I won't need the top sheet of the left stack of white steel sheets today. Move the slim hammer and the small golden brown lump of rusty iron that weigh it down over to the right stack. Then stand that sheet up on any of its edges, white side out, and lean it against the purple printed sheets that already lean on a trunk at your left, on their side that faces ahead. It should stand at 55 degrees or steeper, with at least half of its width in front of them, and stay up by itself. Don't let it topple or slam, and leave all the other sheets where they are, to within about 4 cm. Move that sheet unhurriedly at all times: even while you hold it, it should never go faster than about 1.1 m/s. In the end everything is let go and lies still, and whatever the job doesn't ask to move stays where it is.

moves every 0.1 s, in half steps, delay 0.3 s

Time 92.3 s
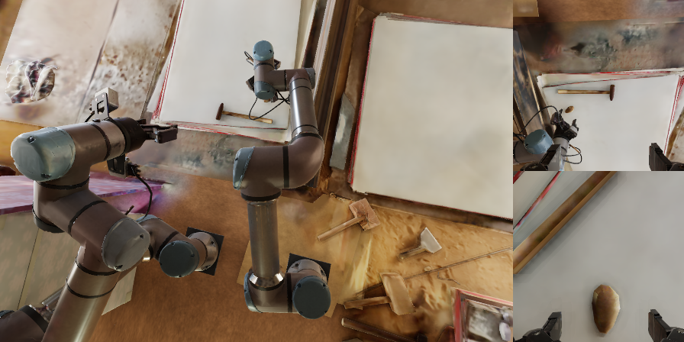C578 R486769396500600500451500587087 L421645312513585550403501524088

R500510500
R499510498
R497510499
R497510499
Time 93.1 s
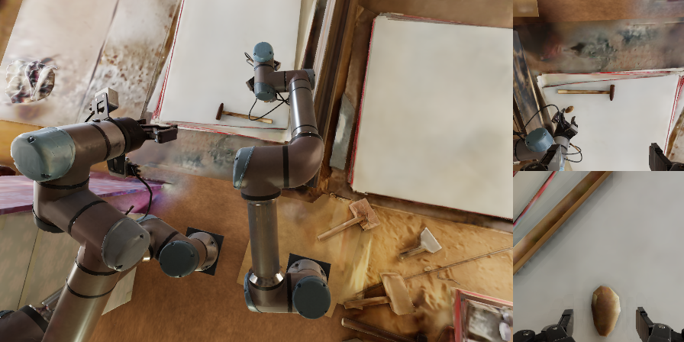C578 R486770396500600500452500588066 L421645312513585550403501524088

R500508500500502500500
R498510501
R498510501
R498510501
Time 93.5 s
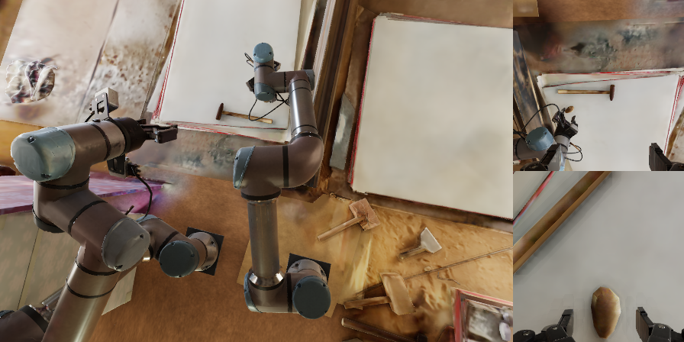C578 R486771396500600500452500588066 L421645312513585550403501524088

R498508501
R498508501
R498506501500502500500
R498506501
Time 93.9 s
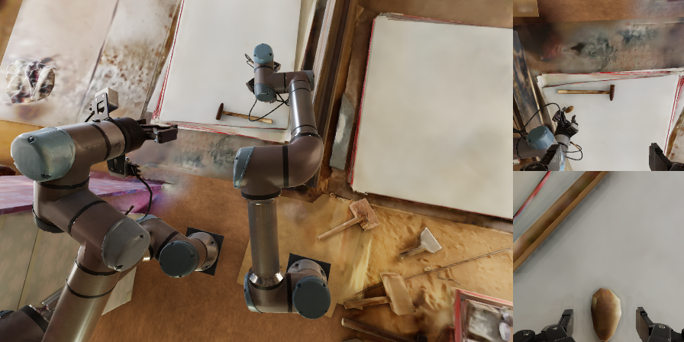C578 R486773396500600500452500588066 L421645312513585550403501524088

R498506501
R499506503
R499506503
R499506503
